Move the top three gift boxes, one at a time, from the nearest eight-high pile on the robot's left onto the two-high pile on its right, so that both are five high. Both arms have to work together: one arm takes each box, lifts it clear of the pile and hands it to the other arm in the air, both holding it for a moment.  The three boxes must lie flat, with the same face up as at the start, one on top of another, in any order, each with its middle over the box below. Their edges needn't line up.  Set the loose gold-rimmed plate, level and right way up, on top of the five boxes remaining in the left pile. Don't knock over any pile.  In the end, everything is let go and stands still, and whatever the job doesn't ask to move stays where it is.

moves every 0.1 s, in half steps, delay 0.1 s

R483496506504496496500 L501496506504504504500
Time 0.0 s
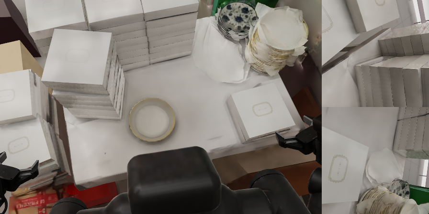C568 R605723327464560572588495548107e587706214 L387725300517558580597503478107e427697187

R466492515509492495500 L501490512509506511500
R431484527515482489488 L504482524516512522500
R406478539522474484488e518480484 L505476533523516528500e496492496
R385476545526470482481e534474485 L508472539527520533494e490494497
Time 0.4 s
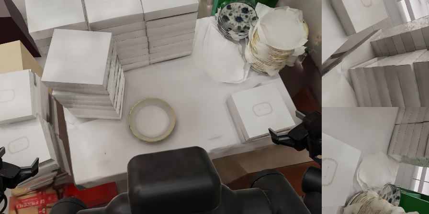C568 R597720332462556574583485554101e587706214 L387722304515552584595517472107e427698188

R379480540526468480488 L508474537527520535494
R377476542526466480483 L508472539529520535492
R375474546526466480488e549496535 L508470543529522535495
R377470548528468481483e555500552 L506468543529522535495e465508525
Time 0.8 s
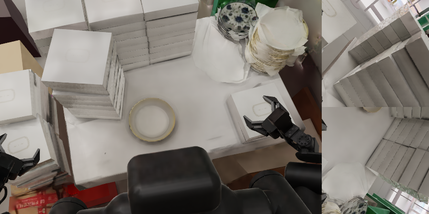C568 R574715341454548575566462565081e593704216 L389715312516538591582546466099e425699189

R375472544528466481489 L506468543529520535500e461508528
R375470546528466483484 L506472541527520535495
R377470548528466481489 L506468543529522535500
R377470548530468481483 L506466545529522535494
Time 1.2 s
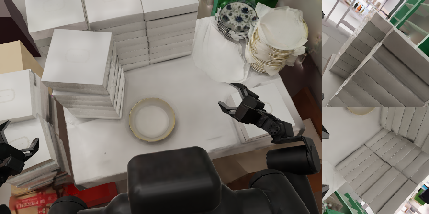C568 R550710351444541572544441568062e603705230 L390709320523524594561572467094e419701196

R377470548530468481488 L506466545529520535500
R377470548528466481483 L506466545531520537495
R379466548530466481488 L504466545531520537500
R381466549530468481483 L504466545529520535495
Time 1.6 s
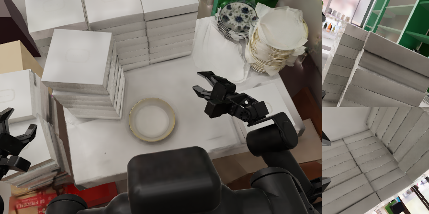C568 R527704360434535566519423561043e607707253 L392702328532511594534591478088e410704207

R379468548530468481489 L504464545529522535500
R378466550530468479484 L506466545527520533495
R380466551530468481489 L507468547525518531500
R380466551530468481483 L513476548518512522500
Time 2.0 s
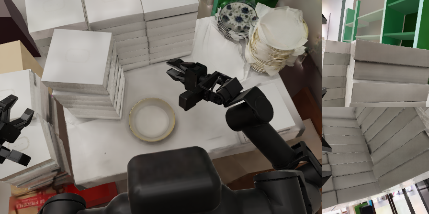C568 R503699370425533557495411545024e601707278 L394696337544502590508599493083e402704221

R380468551528470479488 L517482550511506511500
R385468547526472480489 L519492536506504505500
R387470543526474482494 L514496525
R404486535517482488492 L505498515
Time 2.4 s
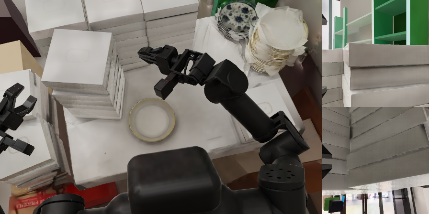C568 R480693379418534547475406524006e587703300 L397693345548500587500600500082e399705230

R415496526511488493500 L501498506
R442504514504494496500
R461504506
R483502504
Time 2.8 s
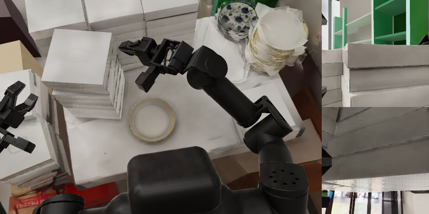C568 R466693384417535543469406516000e576699309 L397693346549500587500600500082e399705231

R492500501
hold
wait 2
R488500497 L502500502
R478498494 L504500504
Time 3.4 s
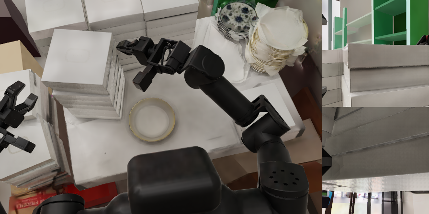C568 R464693384417535543469406516000e574698310 L397693346548500587500600500082e399705232

R467498489 L505500507
R461500488 L507500509
R457502486 L507500511500500500495
R457502486 L509500511500500500495
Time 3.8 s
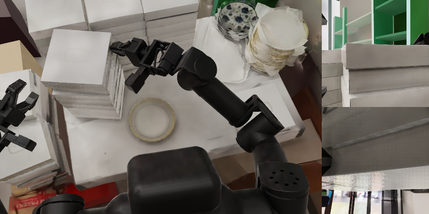C568 R458693383417534544470406516000e570699310 L398693347548500587500600500081e399705232

R455500484e483490512 L509500511500500500495
R457500484e485486515 L509500509
R465500487 L507500507
R473500489 L505502507
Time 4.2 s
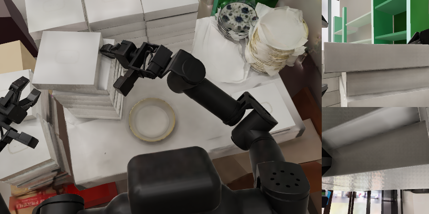C568 R450693380417535544469406516000e566697312 L399693349548500587500600500076e399705234

R485500492 L504502504
R492500495
Re506494505
Re506494505
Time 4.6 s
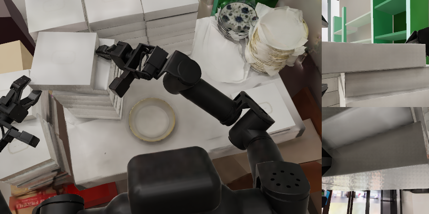C568 R448693380417534543469406516000e564697312 L400693350549500587499600500076e400705234

hold
hold
hold
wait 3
R520498500 L511500507500500500486
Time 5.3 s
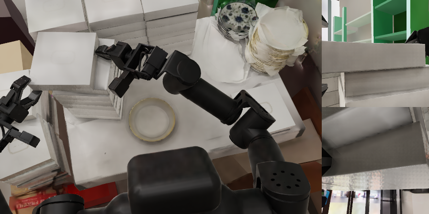C568 R447693379417535543469406516000e565697313 L400693350548500587500600500076e400706234

R538496500 L521500514500500500486
R550496505 L519500512500500500460
R548496505 L509498507500500500460
R530496505 L504498502500500500469
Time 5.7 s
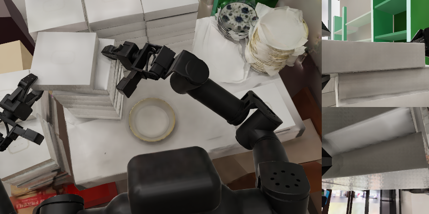C568 R454692379416534543469406515000e570697312 L403693352548500588500600500048e401707235

R512500503 L502498500502500500481
L500498498502500500481
L500496498500502500481
hold
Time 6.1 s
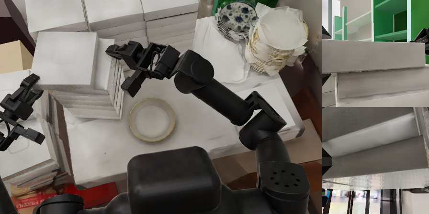C568 R456691379417534543469406515000e572697312 L403693352548500588500600500043e401707235

hold
hold
hold
R519498496502502502514 L502488498
R537496488502504504507 L500480496
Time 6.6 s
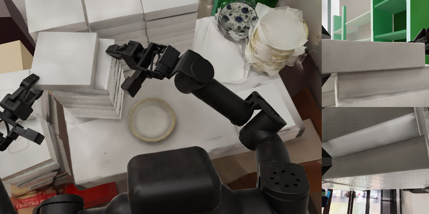C568 R457691379417534543469406515001e574697311 L403693352549501587500600499043e401707235

R573494477505508507512 L509462489
R598490465507510511507 L518450482
R619492459507512511518 L553452473
R623492456507514511514 L579466470
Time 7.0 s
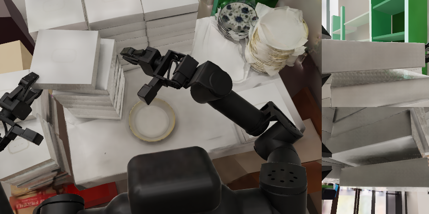C568 R472689374417528549475404513015e587700302 L407686350549501587499600499043e402707232

R625490454509514511521 L608480480
R625492452507514511514 L621486496
R625494454507514511521e599474391 L632494509
R625494454507512511514e596456387 L635494515
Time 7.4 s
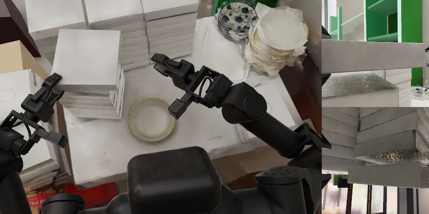C568 R497686365421517558485402509038e609698284 L427683348548502588499600499043e412713228

R625496454507512511521 L637492517
R627496454507514509514 L639488518
R623500454505514509520 L637488519
R621502456505514507514 L637488519e540516520
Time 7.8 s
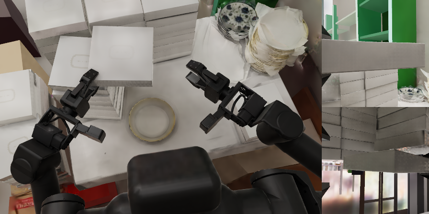C568 R522683356425506566495400503061e626685262 L453684352548502588498600499043e425720231

R595502469503512506515 L639488520e530510523
R574502487501510506509 L641490514
R525500514502506504506 L635490515
R491502533 L629488517e542510540
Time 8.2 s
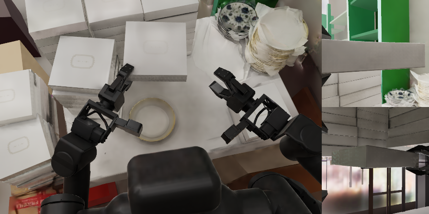C568 R538683352429501571499400500078e629679245 L479684356548502588498600499043e434723236

R475498528 L595490511e511502535
R480496520 L570492503
R489498511 L532494503
R496498504 L512492501e495500508
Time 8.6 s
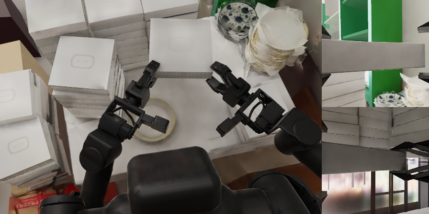C568 R535683356430501571499400500080e630679251 L496683359549501587499600499043e440724242

L500492502e489498505
L500494500
L500492500
L500494500
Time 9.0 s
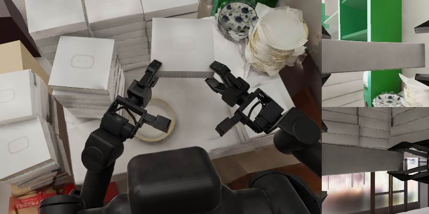C568 R535683356430500571500400500080e630679252 L497683359549501587499600499043e439724243

L500494500
L500496500
hold
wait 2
R495500508500502500482
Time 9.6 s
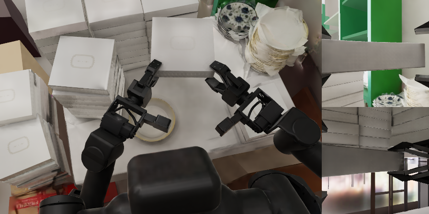C568 R535683356430500571500400500080e630679252 L497683359549501587500600499043e439724243

R489500513500504500482
R487500509500500500460
R490500501500498500460
R498500502500500500467
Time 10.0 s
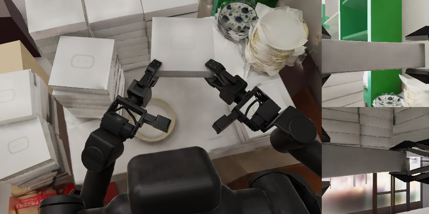C568 R533683358431500572500400500048e630679255 L497683359549500587500600500042e439724243

R498500500500500500482 L500500498500500500483
R498500500500500500482 L500500498500500500482
R498500498500500498482 L500500498500500500482
hold
